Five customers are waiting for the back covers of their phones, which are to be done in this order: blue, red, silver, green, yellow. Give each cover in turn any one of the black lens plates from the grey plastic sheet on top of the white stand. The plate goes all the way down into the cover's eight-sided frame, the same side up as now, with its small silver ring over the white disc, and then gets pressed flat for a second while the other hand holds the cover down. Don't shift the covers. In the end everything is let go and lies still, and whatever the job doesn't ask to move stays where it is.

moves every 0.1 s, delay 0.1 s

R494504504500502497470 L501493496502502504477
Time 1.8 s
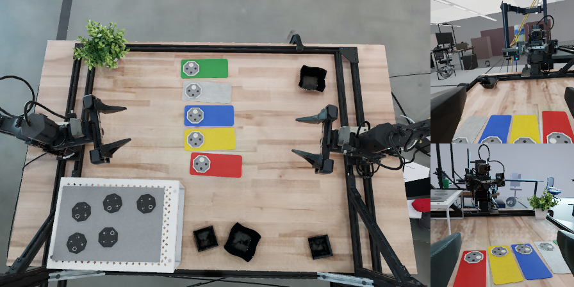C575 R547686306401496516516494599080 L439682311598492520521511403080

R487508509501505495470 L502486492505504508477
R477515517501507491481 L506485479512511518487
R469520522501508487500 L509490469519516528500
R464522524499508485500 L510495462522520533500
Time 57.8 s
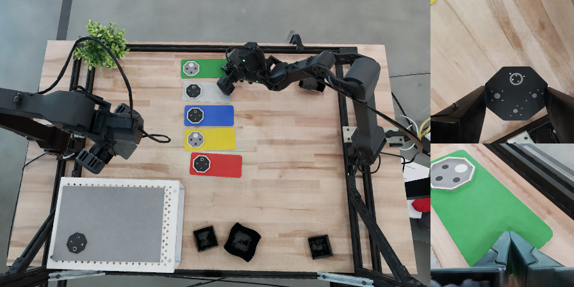C575 R501734381436561547559500581000 L431693302501600500453501412046

L525515551500452501500
L526516553500452500500
L528518557500453500500
L528520560499453501500
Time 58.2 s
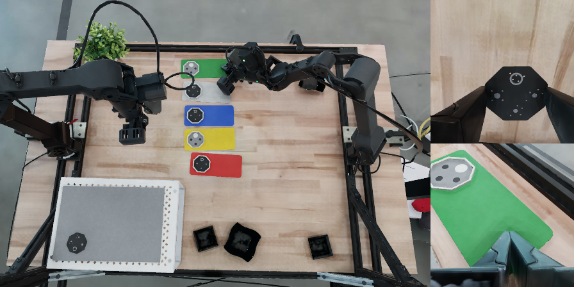C575 R501734381436561547559500581000 L442699321500600500518500402046

L529521561499454500500
L530522561499455500500
L530523561500457500500
L530524561500459500500
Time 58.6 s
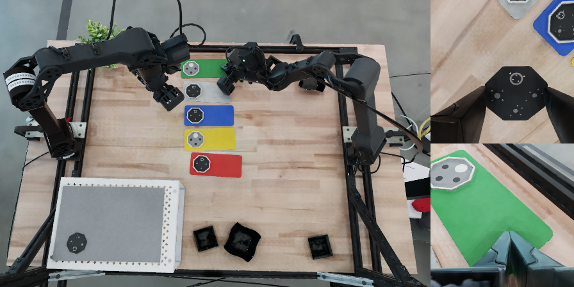C575 R501734381436561547559500581000 L455708345499600499574500432046

L529526559499461500500
L528527559499463500500
L525527553500468500500
L522526546500472501500
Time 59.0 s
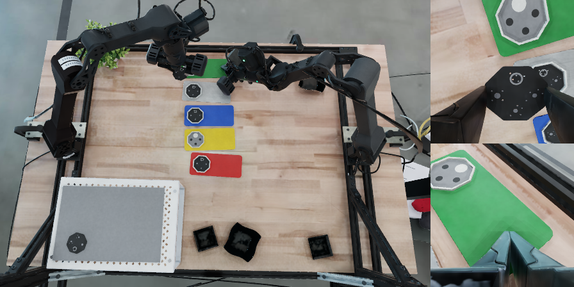C575 R501734381436561547559500581000 L467719369500600499598500479046

L515522530500482501500
L509517518500489500500
L503509506500496500500
L501503503
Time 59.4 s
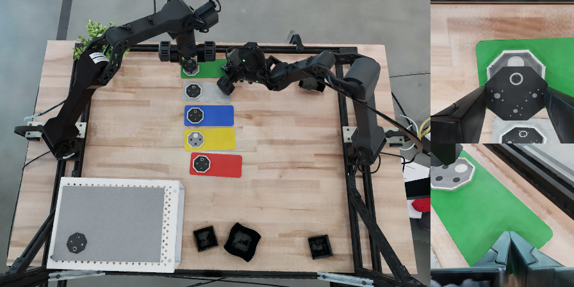C575 R501734381436561547559500581000 L473728380499600499600502503046

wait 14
R501502499
hold
hold
L501504501
L501508501
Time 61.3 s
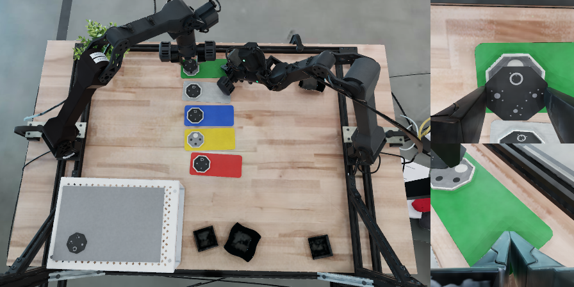C575 R501734381436561547559500581000 L473728380499600499600501504046

L501511500
L501512500
L500509501
L500507500
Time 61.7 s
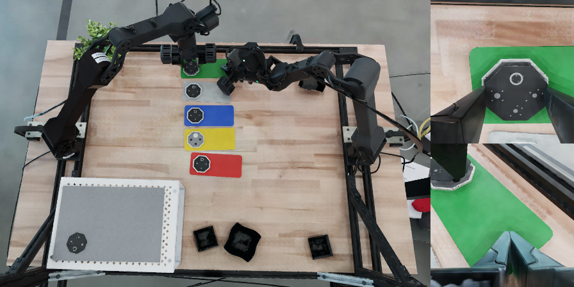C575 R501734381436561547559500581000 L474732380499600499600501504046

L500503499
hold
hold
hold
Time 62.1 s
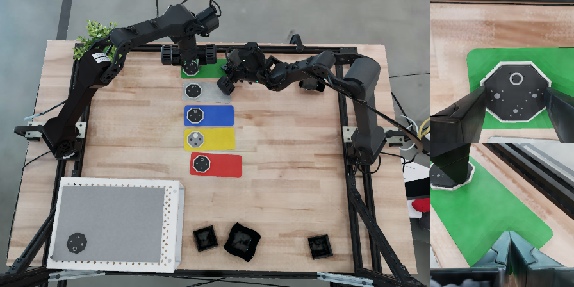C575 R501734381436561547559500581000 L474734380499600499600501503046

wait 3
L500500500500501500514
L500500500500501500508
hold
hold
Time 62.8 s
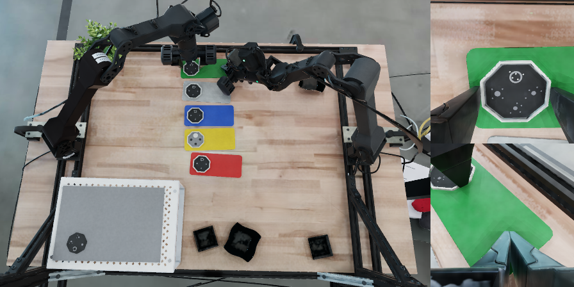C575 R501734381436561547559500581000 L474734380499600499600501503056

hold
hold
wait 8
L500499501500499500460
L499499500499499500460
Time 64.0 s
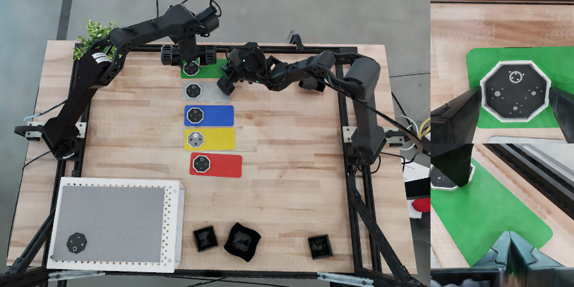C575 R501734381436561547559500581000 L474734380499600499600501503048

L499499501500500500460
L500499500500500500478
L500500500500500500494
hold
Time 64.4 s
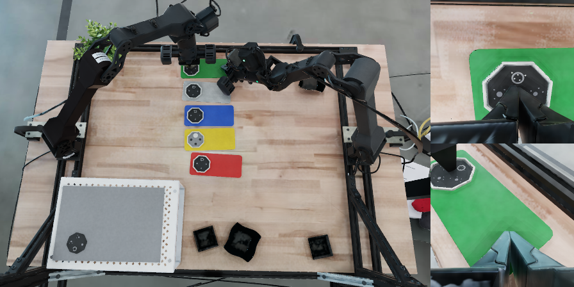C575 R501734381436561547559500581000 L473733380498600499600502503000

L500503500
L500505500
L501506500
L501505500
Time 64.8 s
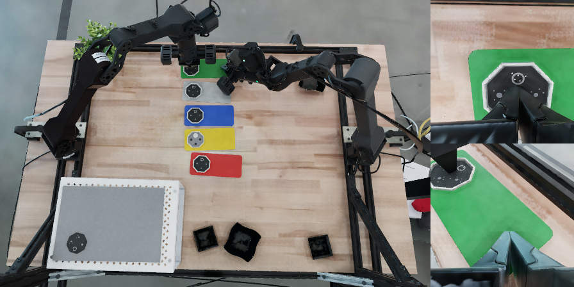C575 R501734381436561547559500581000 L473734380499600499600501503000

L500505499
L500504499
L501503500
L500504500
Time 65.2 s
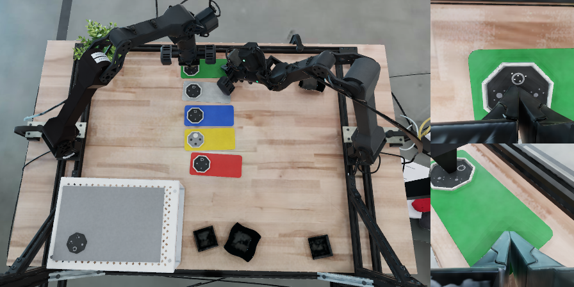C575 R501734381436561547559500581000 L473734380499600499600501503000

L500503500
L501503499
L500504499
L500504500
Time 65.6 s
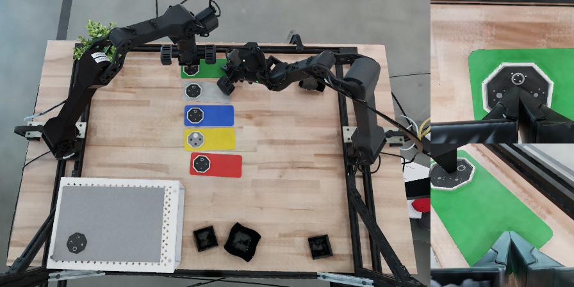C575 R501734381436561547559500581000 L473734380499600499600501503000

L500504500
L500504499
L500504500
L500504500
L501499499
L501495499
R497494502 L500492500
R493488504 L501490499
R494489504 L500493500
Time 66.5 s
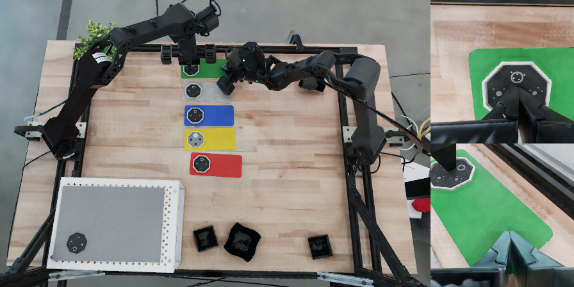C575 R501734381437562546559500581000 L473733380499600499600502503000

R497494502 L500497500
R498494502
R497494502
R498494502
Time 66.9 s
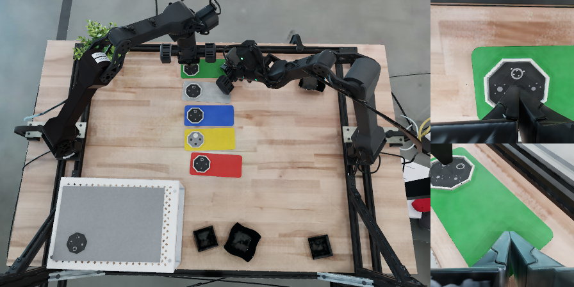C575 R500734381438564545559500581000 L473731380499600499600502503000

R497494502
R498496501
R499497501
R499498500
hold
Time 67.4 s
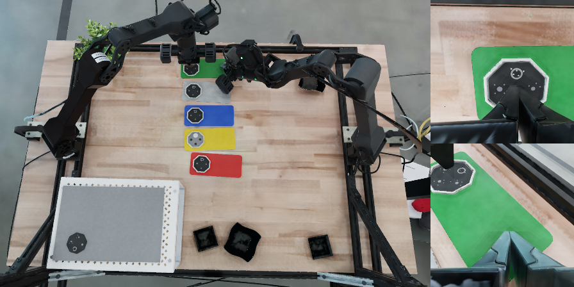C575 R500733381437563546559500581000 L473731380499600499600501503000

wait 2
R501494494500499501500 L498492494500503500540
R502490488500498500500 L495484488500505500540
R503487471500495500500 L488475470500513500540
R504487457500492500500 L481470455500520500527
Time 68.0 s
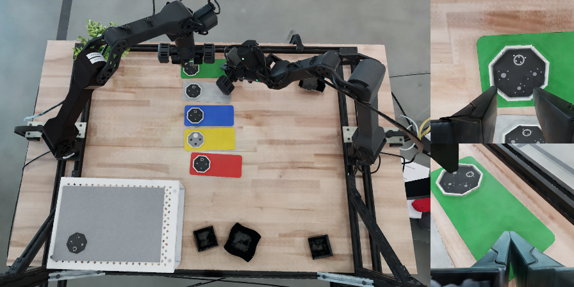C575 R500730378436562545557500582000 L471727377498600499600502498036

R506492449500491500500 L477469445500526500514
R505494449500491500500 L476470441501528500505
R505496449500490500500 L474473439500530500500
R505496449500489500500 L475474439501532500500
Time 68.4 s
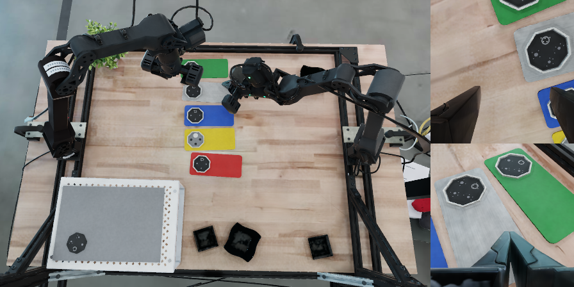C575 R502726358430562536546500589000 L462714355499600499593501463056

R506498449500489500500 L474475438500533500500
R505499448500489500500 L474475438500535500500
R505502448500488500500 L473476438500537499500
R506502448500488500500 L473478438501540499500
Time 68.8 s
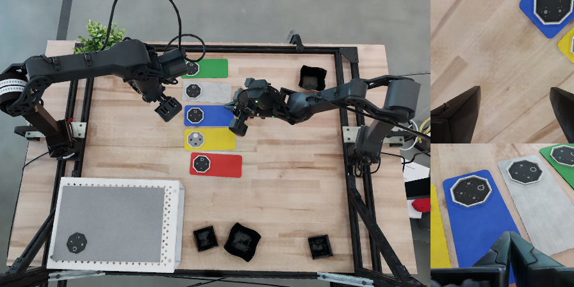C575 R504725338426562525531500595000 L450703330499600500565501424056

R505504451500488500500 L473479437501542499500
R505507454499488499500 L473479437501545500500
R504510469500492499500 L474480439501547499500
R503512482500495500500 L474482441500547499500
